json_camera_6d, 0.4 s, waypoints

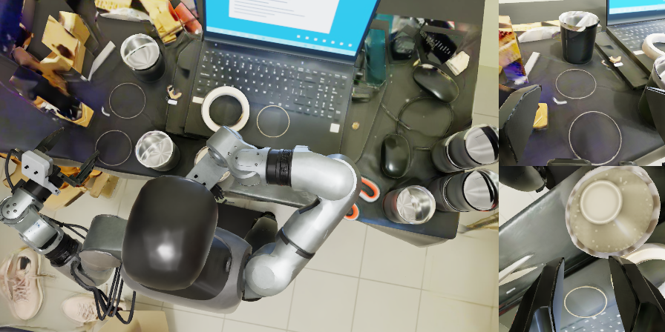R -42 -11 884, -3 14 99, -70 -71 8, 32. L -347 -44 881, 52 -77 37, 85 52 -10, 82. Camera 1007, 0 -11 -99
{"right": {"position": [-0.042, -0.011, 0.884], "rotation": [-0.718, 0.686, -0.120, -0.696, -0.714, 0.076], "gripper": 0.032}, "left": {"position": [-0.347, -0.044, 0.881], "rotation": [0.115, -0.362, -0.925, 0.846, 0.524, -0.100], "gripper": 0.082}}

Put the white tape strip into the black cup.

{"right": {"position": [0.014, 0.000, 0.881], "rotation": [-0.695, 0.689, -0.206, -0.713, -0.697, 0.075], "gripper": 0.032}, "left": {"position": [-0.347, -0.044, 0.881], "rotation": [0.115, -0.362, -0.925, 0.846, 0.524, -0.099], "gripper": 0.082}}
